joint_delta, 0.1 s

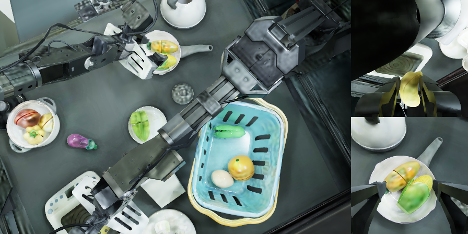R joints 12 23 11 -21 11 13, -113 96 75, -9 71 -70, 95 27 15, 61. L joints 16 49 -48 9 60 -18, 205 -160 112, 26 -43 -87, 86 51 1, 26. Camera 164 11 753, -14 8 -99, 43 90 1

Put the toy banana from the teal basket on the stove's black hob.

L490550456490453546489
